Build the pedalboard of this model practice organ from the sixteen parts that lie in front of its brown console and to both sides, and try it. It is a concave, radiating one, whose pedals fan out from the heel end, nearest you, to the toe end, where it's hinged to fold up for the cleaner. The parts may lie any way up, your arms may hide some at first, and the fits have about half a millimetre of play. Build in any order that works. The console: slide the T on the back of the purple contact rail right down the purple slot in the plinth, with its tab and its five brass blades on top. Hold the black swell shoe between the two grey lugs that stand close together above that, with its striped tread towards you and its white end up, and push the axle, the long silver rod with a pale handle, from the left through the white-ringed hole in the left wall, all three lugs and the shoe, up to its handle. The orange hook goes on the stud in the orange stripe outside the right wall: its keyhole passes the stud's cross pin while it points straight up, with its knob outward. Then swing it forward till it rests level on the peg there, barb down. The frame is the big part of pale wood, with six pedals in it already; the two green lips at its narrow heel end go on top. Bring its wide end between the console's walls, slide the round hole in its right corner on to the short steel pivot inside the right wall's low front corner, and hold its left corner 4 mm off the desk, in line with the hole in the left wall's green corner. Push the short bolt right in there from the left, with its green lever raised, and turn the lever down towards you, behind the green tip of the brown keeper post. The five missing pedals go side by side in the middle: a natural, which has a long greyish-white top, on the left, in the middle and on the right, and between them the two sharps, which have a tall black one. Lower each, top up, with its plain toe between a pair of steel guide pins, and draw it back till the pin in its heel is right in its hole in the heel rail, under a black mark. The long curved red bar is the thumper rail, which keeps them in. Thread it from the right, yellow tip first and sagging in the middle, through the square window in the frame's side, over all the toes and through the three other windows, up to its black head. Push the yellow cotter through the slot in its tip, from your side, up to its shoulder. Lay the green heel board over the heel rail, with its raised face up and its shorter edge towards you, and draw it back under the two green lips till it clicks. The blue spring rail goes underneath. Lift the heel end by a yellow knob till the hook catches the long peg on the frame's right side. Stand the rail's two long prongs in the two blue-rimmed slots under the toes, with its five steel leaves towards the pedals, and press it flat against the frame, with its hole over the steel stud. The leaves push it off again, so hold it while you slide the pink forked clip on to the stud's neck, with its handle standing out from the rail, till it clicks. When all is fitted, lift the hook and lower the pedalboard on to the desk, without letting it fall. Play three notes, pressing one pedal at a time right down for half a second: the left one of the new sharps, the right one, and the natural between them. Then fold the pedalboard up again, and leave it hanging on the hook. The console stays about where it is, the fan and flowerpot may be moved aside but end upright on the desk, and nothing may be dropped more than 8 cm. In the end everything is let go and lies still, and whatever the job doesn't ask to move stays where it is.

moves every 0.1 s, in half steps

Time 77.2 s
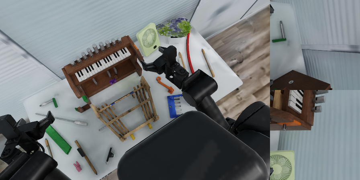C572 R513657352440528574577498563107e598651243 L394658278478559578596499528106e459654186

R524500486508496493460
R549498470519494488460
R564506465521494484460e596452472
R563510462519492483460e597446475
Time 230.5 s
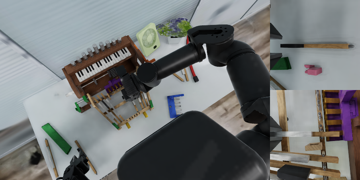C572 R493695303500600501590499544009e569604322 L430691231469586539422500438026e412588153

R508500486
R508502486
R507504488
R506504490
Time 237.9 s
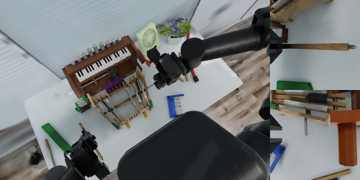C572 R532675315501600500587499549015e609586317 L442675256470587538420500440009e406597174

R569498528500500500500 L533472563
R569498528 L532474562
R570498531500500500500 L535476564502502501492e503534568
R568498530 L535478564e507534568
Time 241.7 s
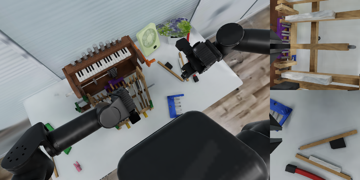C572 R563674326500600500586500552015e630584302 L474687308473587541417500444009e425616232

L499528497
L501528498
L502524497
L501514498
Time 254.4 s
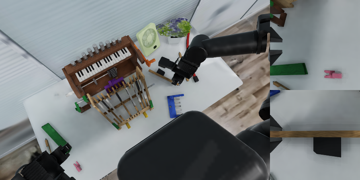C572 R557705330500600500548500588012e610591316 L422674242493594534425517437015e413582151

R500516500
R500516500498498499490
R503516499
R502508501
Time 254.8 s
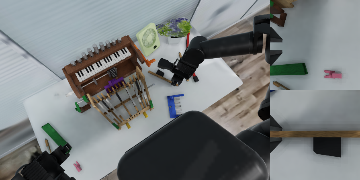C572 R557708330500600499547501588012e609592317 L422674242493594534425517437015e413582151

hold
hold
hold
hold
R499500502501500498518
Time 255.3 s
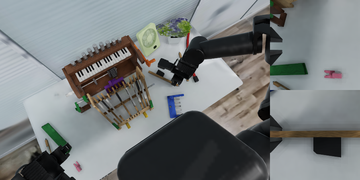C572 R557708330500600500547500588013e609593317 L422674242493594534425517437015e413582151

R500500500501500498518
R500500500500500500514
hold
hold
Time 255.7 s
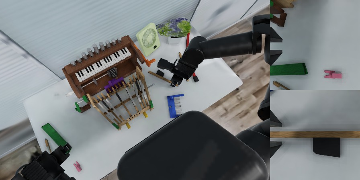C572 R557708330501600500547500588028e609592317 L422674242493594534425517437015e413582151

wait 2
R502464501500500500492
R502430501500500500492
R493412505501500503494
R492412507
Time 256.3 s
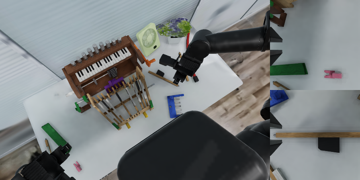C572 R558697330501600498547501588021e613588315 L422674242493594534425517437015e413582151

R493456508
R493496508
R498514499
R501516498
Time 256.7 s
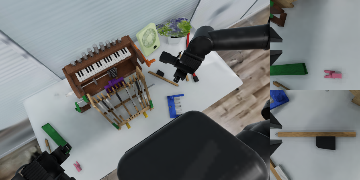C572 R557693331500600499547500588021e614587315 L422674242493594534425517437015e413582151

R501516498
R500516500
R500514500502500501500e502512497
R500508500e505510496
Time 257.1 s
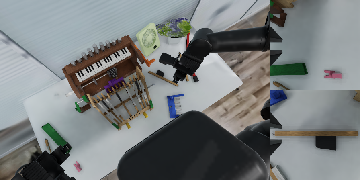C572 R557696331500600500547500588021e613588315 L422674242493594534425517437015e413582151

hold
hold
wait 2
R499520497
R499536497
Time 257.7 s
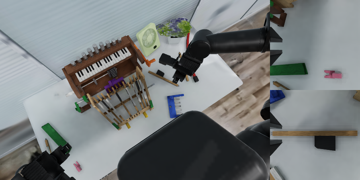C572 R557698331499600501547500588021e613589315 L422674242493594534425517437015e413582151

R501530494
R502524497
R501524498
R502524497
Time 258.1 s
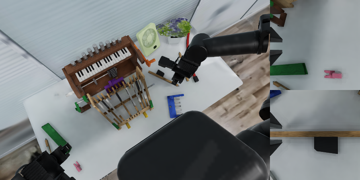C572 R557703331500600501547500588021e612591316 L422674242493594534425517437015e413582151

R501518498
R501514498
R501514498
R501516498
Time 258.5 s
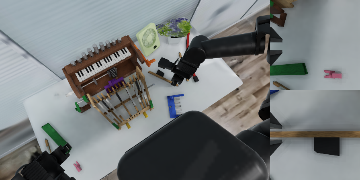C572 R557706330500600500547500588021e610593316 L422674242493594534425517437015e413582151

R500516500
R500514500
R501508498
R501504498
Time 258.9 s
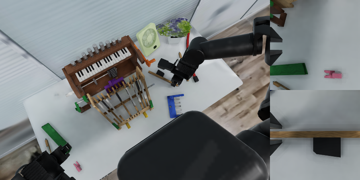C572 R557708330500600500547500588021e610594316 L422674242493594534425517437015e413582151

hold
hold
R500502500500500500479
R500500500500500500479
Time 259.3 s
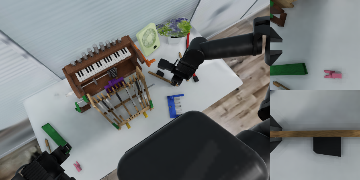C572 R557709330500600500547500588012e610593316 L422674242493594534425517437015e413582151

R500500500500500500489
R500500500500500500489
R500500500500500500489
hold
R500474500
R500450500
R518446492
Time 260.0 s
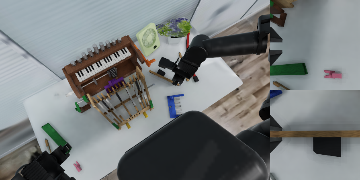C572 R558703330500600500547500588012e613591315 L422674242493594534425517437015e413582151

R537456480
R553476468
R554488466
R534496476
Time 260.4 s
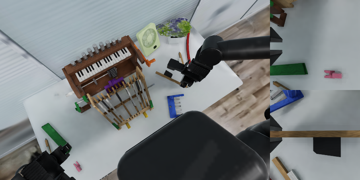C572 R568698324500600501547500588012e623588308 L422674242493594534425517437015e413582151

R530502480
R532506479
R535506474
R519504483
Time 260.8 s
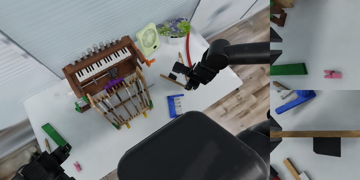C572 R574699321500600501547500588012e627588304 L422674242493594534425517437015e413582151

R513508489
R512510491
R514512487
R510510490
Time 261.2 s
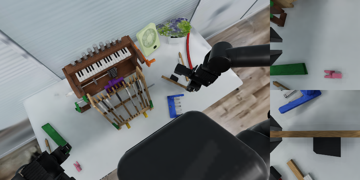C572 R576701319500600501547499588012e629588303 L422674242493594534425517437015e413582151

R510508490
R510508490
R510510490
R508508493
